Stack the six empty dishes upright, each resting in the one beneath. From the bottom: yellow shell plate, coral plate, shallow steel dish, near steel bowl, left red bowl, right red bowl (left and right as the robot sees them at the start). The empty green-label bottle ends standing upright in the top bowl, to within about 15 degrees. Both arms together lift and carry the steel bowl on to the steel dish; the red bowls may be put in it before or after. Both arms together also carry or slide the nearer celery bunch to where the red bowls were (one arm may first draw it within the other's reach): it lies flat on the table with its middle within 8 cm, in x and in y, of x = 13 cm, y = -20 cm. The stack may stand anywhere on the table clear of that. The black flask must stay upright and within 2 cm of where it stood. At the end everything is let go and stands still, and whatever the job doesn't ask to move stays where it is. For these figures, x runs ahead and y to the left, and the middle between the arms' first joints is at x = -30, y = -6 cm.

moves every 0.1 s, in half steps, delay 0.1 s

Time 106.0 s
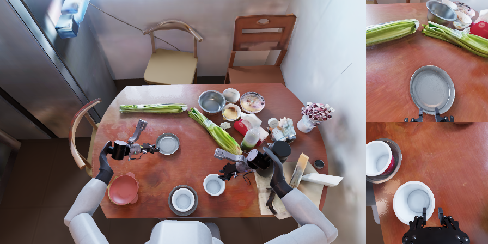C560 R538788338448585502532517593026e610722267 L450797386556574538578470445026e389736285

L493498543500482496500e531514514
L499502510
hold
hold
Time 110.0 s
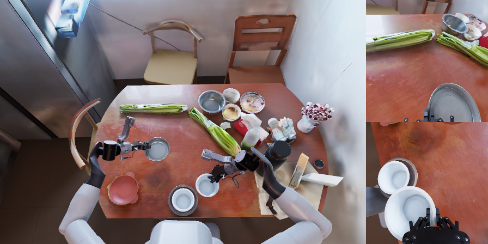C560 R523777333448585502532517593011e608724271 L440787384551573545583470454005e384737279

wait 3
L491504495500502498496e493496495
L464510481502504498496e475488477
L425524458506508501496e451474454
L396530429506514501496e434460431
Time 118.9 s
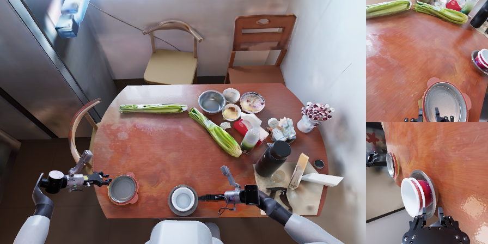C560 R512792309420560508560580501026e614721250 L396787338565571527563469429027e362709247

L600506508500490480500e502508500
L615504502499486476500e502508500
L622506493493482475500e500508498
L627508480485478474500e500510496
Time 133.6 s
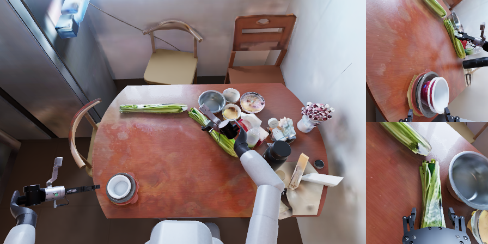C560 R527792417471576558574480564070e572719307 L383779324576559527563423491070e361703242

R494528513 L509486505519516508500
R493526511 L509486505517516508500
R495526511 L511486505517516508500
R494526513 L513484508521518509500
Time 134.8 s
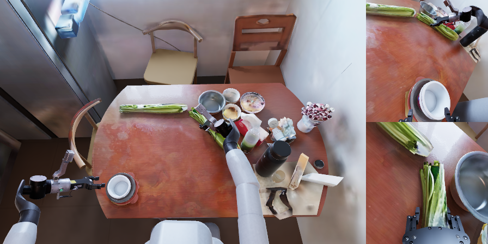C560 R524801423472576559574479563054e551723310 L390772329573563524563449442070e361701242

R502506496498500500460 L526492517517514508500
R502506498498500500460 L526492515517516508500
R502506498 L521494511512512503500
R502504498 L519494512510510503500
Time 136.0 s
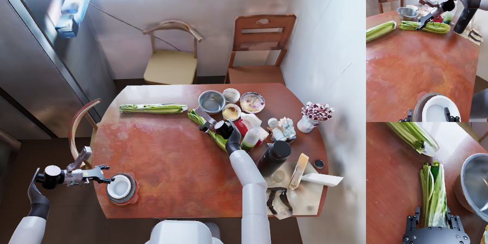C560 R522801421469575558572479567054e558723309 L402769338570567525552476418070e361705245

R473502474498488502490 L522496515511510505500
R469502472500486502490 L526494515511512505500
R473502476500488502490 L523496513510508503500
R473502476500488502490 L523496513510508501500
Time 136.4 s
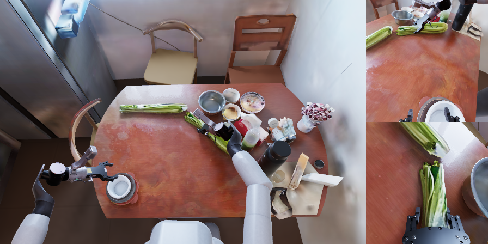C560 R519801417464575555566478572054e563723308 L406769341570567525547484413070e361708247

R471502472498486502490 L522498515510508503500
R470502468498486502490 L526496517509508505500
R471502470498488500490 L524496515510508503500
R471502470500486500490 L523496513510508503500
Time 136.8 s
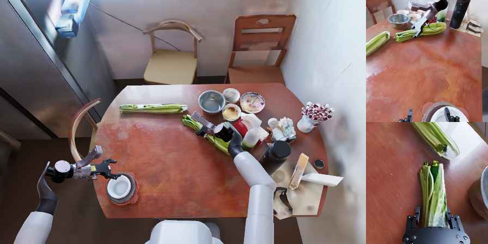C560 R515801413460575552561479577054e566722308 L410768344569567526542492410070e362710249

R472502468500486500490 L522498515509508505500
R470502468498486502490 L526496515510508503500
R473502470498488502490 L524496515508508503500
R475502471498488502490 L522498515508508503500
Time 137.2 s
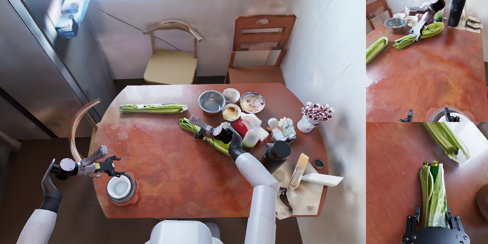C560 R512801409457575550555478581054e569722307 L414768347568568526537499407070e363712251

R475502471498488502490 L526496517510508503500
R477502471498488500490 L526498517510508503500
R481502475500490500490 L521498511508508503500
R481502475500490502490 L521500511506506503500e502498514
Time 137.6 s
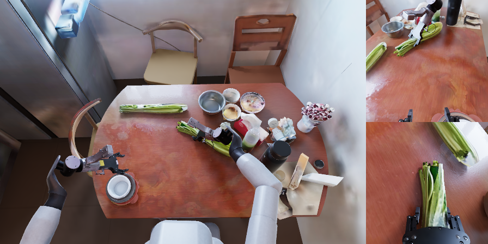C560 R510801405454575547550478584054e571721306 L418768351568568527532506405070e364715254

R481502475498490502490 L523500513508506503500e504500517
R481502473498490502490 L526498515508508503500
R481502475498492500490 L523500511506508503500
R483502476498492500490 L519498510506506503500
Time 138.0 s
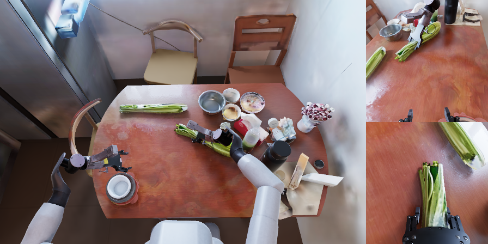C560 R508801402451575544546479586054e572721306 L423768353568568527527511404070e364716257

R483502478500492500490 L515502510506504503500
R485502478500492502490 L517502510506504503500
R484502480498492502490 L517502508504506502500
R486502482498492500490 L515500508504506500500
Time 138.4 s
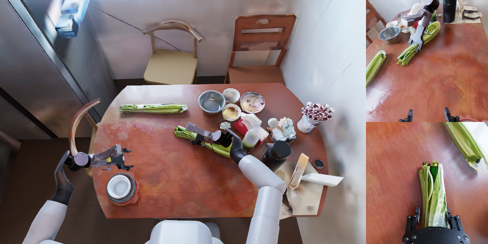C560 R506801399450575543542478588054e574721305 L425768355567569528524515404070e365717259

R486502482498494500490 L511500507
R486502484 L508502503502502502500
R488500484500494502490 L504500500e498488502
R488498482500494504490 L502496498e496486501
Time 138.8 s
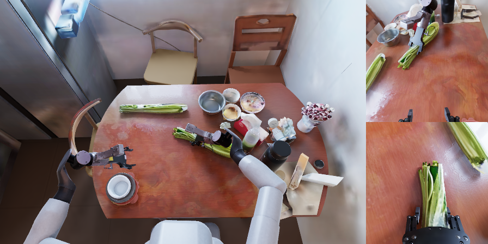C560 R505801397449575541540479589054e574720305 L427767357567569528521518404070e366718261

R488496482500494504490 L500494500
R490494487 L502496498
R491494489501496504490 L502496496
R491492491 L502496496
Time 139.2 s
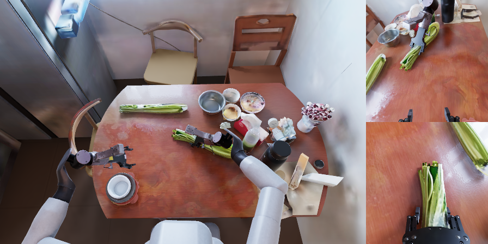C560 R505801395447575540538479590054e576720305 L427766357567569528521518404070e366716261

R493492493 L502496498
R493490495502498502490 L502496498
R493490495501496504490 L502496498
R493490495 L502496498
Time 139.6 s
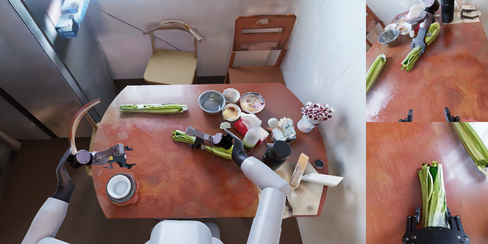C560 R504800393445574539537479591054e577720304 L427766357567569528521518404070e366716261

R493488495 L502494498
R493488495501498504490 L502494498
R492488497503496504490 L500494498
R492486497 L500496498
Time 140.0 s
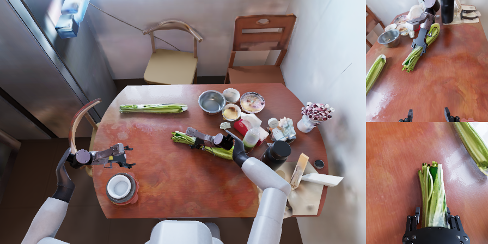C560 R504800392444573538535480591054e578720303 L427765357567569528521518404070e366716261

R492486497 L500496498
R494488499
R494488501
R494488503
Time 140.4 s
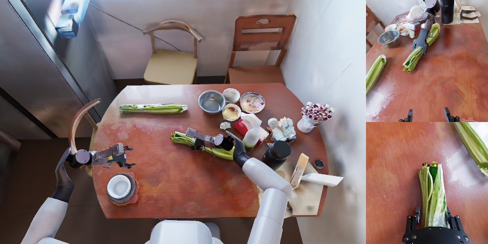C560 R503800391443573538535480592054e579720303 L427764357567569528521518404070e365716261

R494488503
R494488503
R494488503
R496490503
R498492504
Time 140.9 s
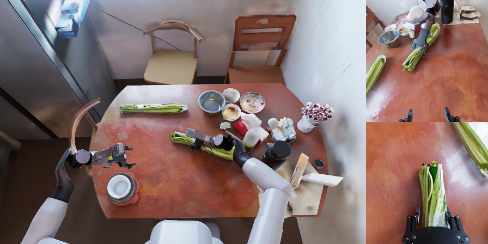C560 R503799391443573538535479592054e579720303 L427764357567569528521518404070e365716261

R498494504
R500496504
R500496502
hold
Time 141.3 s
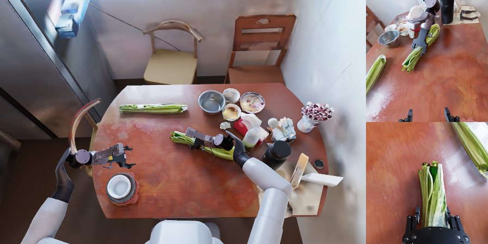C560 R503799391442572538535479591054e579720303 L427764357567569527521518404070e365716261

hold
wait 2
L505506509e503504506
L520522531506502501500e511514526
L541544560516506504500e526524552
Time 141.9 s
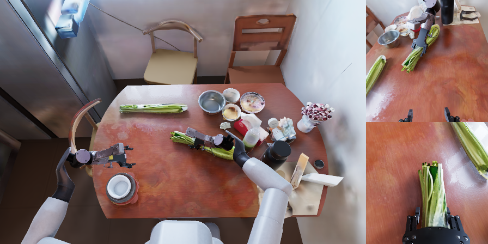C560 R503798391442572538535479591054e579720303 L428764357567569527521518404070e366716261

L569560579521512507500e541530576
L594568590525518509500e557528594
L613566593529524514500e572520606
L626556588532530518500e583508607
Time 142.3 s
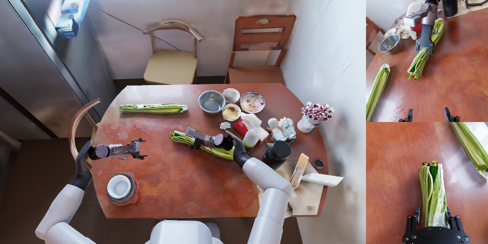C560 R503798391442572538535479591054e579720303 L443777375566567533510536407070e375721277

L629540579534534520500e590496602
L623526566534534522500e590484588
L606512554532532520500e582478571
L580504538526526517500e564480550
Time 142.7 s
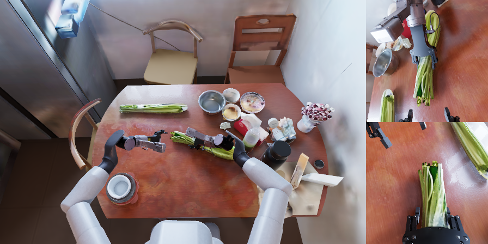C560 R503798391442572538535479591054e579720303 L468784389565568534483557419070e392721296

L545502524517514512500e541486529
L517500508505506505500e517492512
hold
L498502502
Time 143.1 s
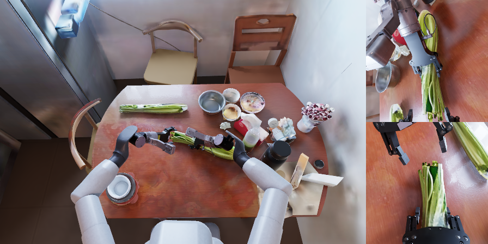C560 R503798391442572538535479591054e579720303 L477784393564569535472563427070e400718302

hold
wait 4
L507518505
L515534510
L521546511
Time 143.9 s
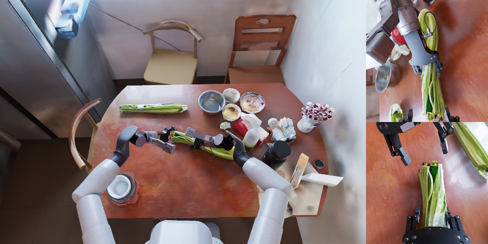C560 R503798391442572538535479591054e579720303 L477786394564569535472563428070e401719302

L519544510
L511528505
L511522505
L515520510
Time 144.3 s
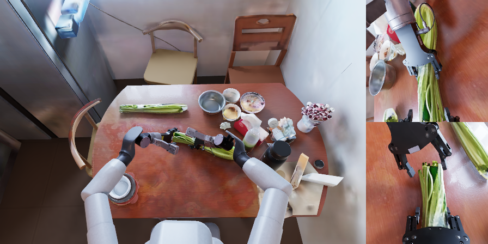C560 R503798391442572538535479591054e579720303 L481793396564569535472563427070e408722304

L519522506
L513518506
L509516505
L507512505
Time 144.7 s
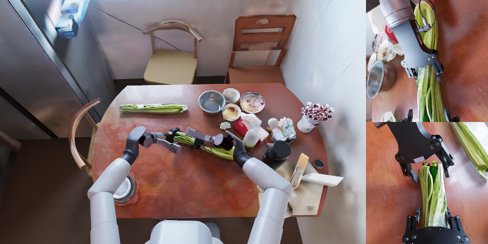C560 R503798391442572538535479591054e579720303 L484795397564569534472563427070e413724305

L508512503
L506508503
L506510503
L506510503
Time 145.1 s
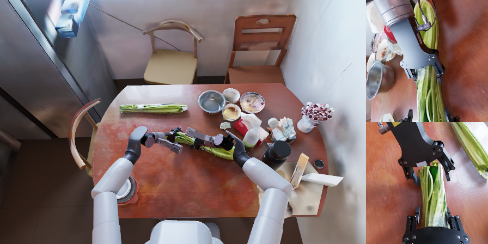C560 R503798391442572538535479591054e579720303 L485797399564569535472563427070e416725306

L506510501
L502506500500500500460
L500504500500500500460
L500504500500498500460
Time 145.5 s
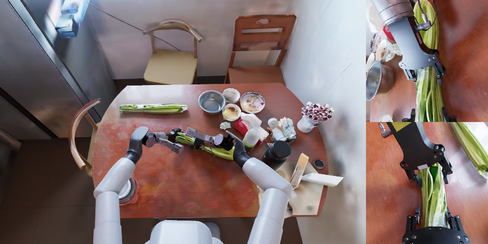C560 R503798392442572539535479591054e579720303 L486798399564569534471562427051e418725306

R496504498 L500500502502498500460
R496504498 L500498502502500500460
R496502498 L500498502500500500460
R499502496 L500498502500500500460
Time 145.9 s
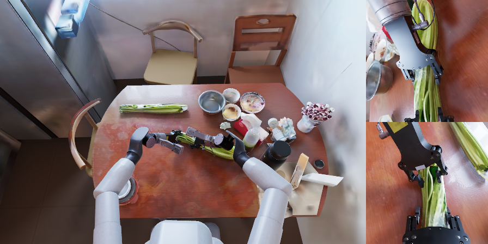C560 R503798392442572539535479591054e579720303 L486799399563569535472563427040e417725306

R499502496
R498502498
R498502498
R498502498
R498502498
R498502498
R498502498
hold
R498502486 L499500490
R497502473500502502490 L500500480500504500490
R498502466498504502490 L501500472500506500490
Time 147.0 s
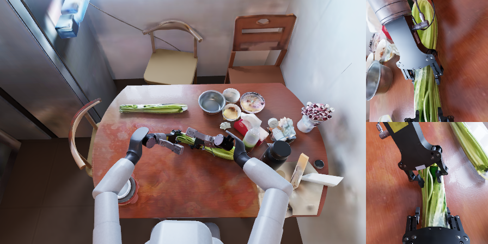C560 R503798391443572540535478591054e580720302 L486799398563569534471563427040e416725306

R497504463498504500490 L502502470500506500490
R497504463498504500490 L501502472
R497504463498504502490 L502502470500506500490
R497504463498504502490 L502502470500506500490
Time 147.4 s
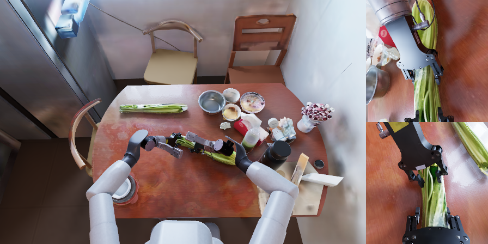C560 R503798386444572541538478590054e584720300 L486798393564569533469562428040e411725305

R497504463498504500490 L501502472500506500490
R498506464498506500490 L503504472500506498490
R497506463 L502504470500506498490
R497506463496504500490 L502504470500506498490
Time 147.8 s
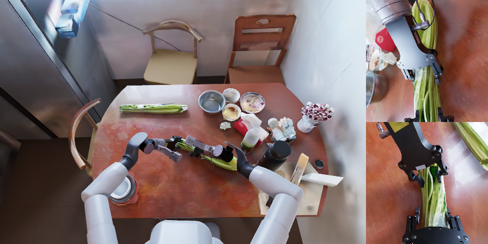C560 R503798379445572544542478588054e589720296 L486799387566569530466563430040e406725303

R497504463496504500490 L504504470
R499504462498504500490 L504504470500506500490
R497504461498504502490 L504502470500506500490
R495504461498504502490 L502504470500506498490
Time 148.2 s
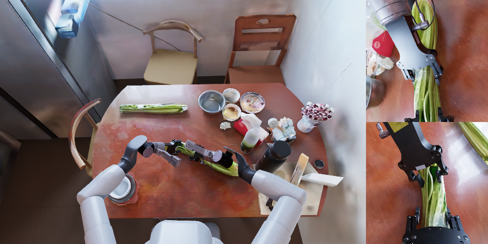C560 R503798374447572545545478587054e592720294 L486799382567569528464563431040e402724301

R495506463498504500490 L502504470500506498490
R497506463496504500490 L502506470498506498490
R497506463496504500490 L504504470498506500490
R497506461496504500490 L504506470498506500490
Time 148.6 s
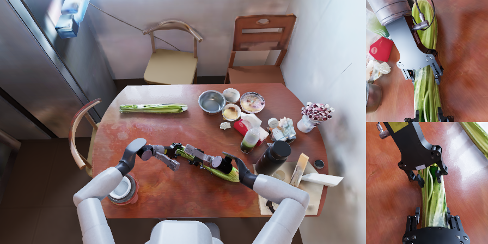C560 R502798368449572547547478585054e594721291 L486799377568568525462563432040e399724299

R495506461496504500490 L504506470498506498490
R495508461498504500490 L502506468500506498490
R495506461498504500490 L502504468500506498490
R497508459496504500490 L504506468498506498490
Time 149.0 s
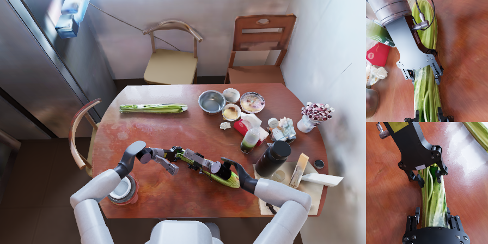C560 R502799362451573549550478584054e596722289 L486800371570568523460563433040e396724298

R497508461496504498490 L504506470498506498490
R497506473496502500517 L504504480500504498519
R496504485498500500517 L503502490500502498519
R497504492498500500515 L502500496500500500517
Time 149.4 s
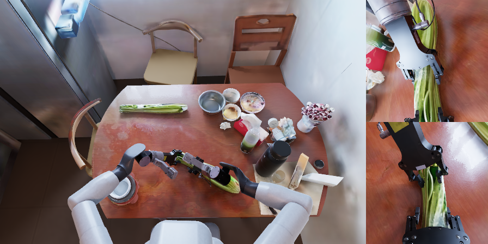C560 R501800357453574549552479583061e597723287 L486800367571568520459563434048e395724296

R506502501 L503502494
R508502503 L503502492
R508502503 L503502492
R508502503 L503504494
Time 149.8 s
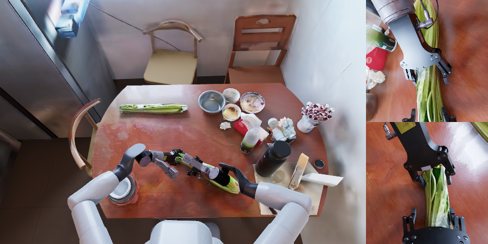C560 R501800356453574548552479583070e597722287 L487800368571568521459563434058e394724296

R520472488 L481476490
R529444475 L460450485
R520430488 L468436498
R506434501 L490440503
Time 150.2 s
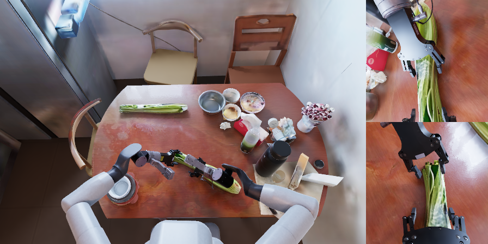C560 R504794353453575547552480583070e601720284 L482794365571568520459562434058e390721294

R512434518509514507481 L477432525500492498500
R527432530517526512481 L449424550500484500500
R535436529519532512487 L435418567502478500500
R533438526519532512500 L437418567502478500500
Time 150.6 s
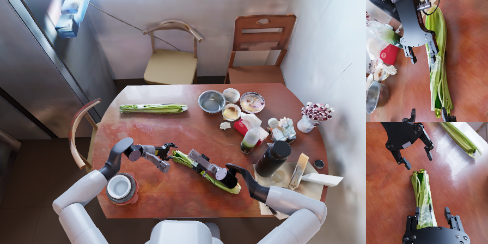C560 R509781356457568559563477574053e605717280 L476781371569568524464562430058e385716292

R531438526519530512500 L435420567502478500500
R531438526519530512500 L435418567502478500500
R531438526519532512500 L436418565502478500500
R531438526519532512500 L435418567502478500500
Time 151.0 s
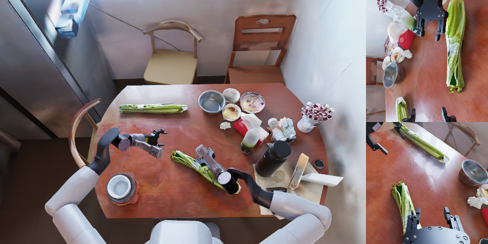C560 R516768362467555577581474553052e607717276 L463765383565568535475562426058e383710291

R531438526519530512500 L436418565502478500500
R529438526518530514500 L436418565502478500500
R529438526518530514500 L438416565502478500500
R527438526519530512500 L438416565502478500500
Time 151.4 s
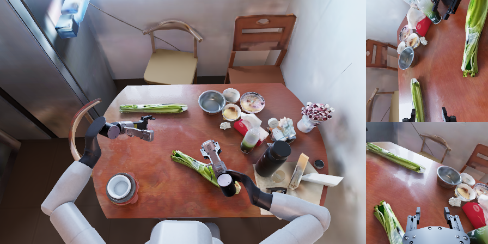C560 R523755368482542589593476529052e606719276 L450750396559568544486562423058e383704292

R527438528519530512500 L438416565502478500500
R527438528518530514500 L438418563502478500500
R516464516511518509500 L463448538500488498500
R501490504 L488480515
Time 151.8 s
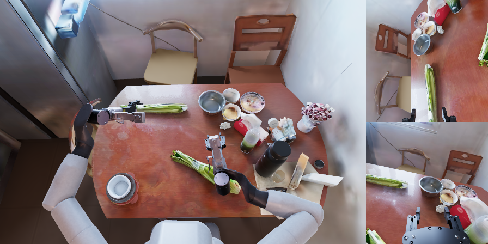C560 R529743373499529596598482507052e604721280 L439735407552568552496563422058e386699296

hold
hold
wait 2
R522504505500506502500e505498493
R577518510499518510500e522494466
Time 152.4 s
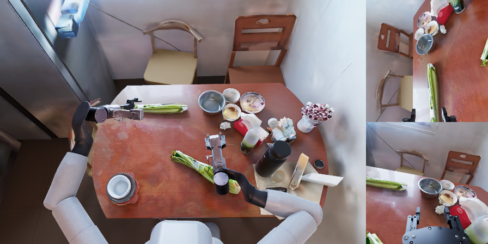C560 R530743373500529596599484505052e604722279 L438733409552568553497563422058e387698296

R648534508500534518500e542486435
R697538500504544519500e551474416
R707530489506544513500e547464413
R680516480509538509500e535462426
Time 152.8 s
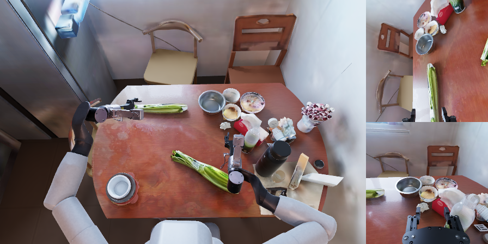C560 R559748375519527594598496481052e610719268 L438733409552568553497563422058e387698296

R617508482505524505500e522472452
R550506490502508500500e509486479
R512502498
hold
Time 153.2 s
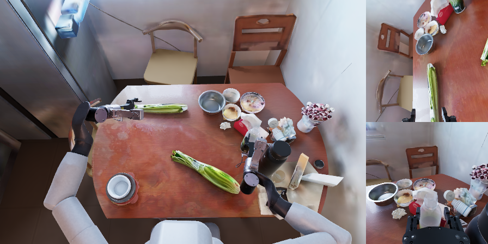C560 R579749372531524592595501467052e615714259 L438733409552568553497563422058e387698296

hold
hold
R503504510
R505506523
R506504529
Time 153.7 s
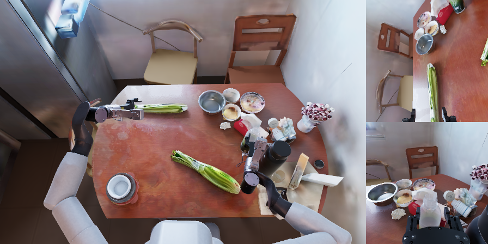C560 R580749373531524592595500467052e615714259 L438733409552568553497563422058e387698296

R506502529
R507502527
R506502529
R508502529
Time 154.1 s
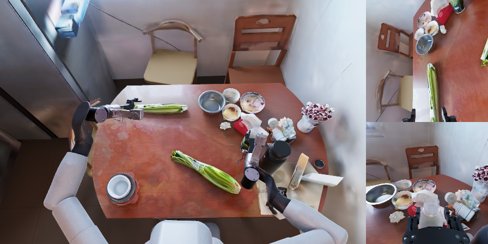C560 R581751379531524592595500468052e613716262 L438733409552568553497563422058e387698296

R508502529
R507502523
R504500517
R502498514
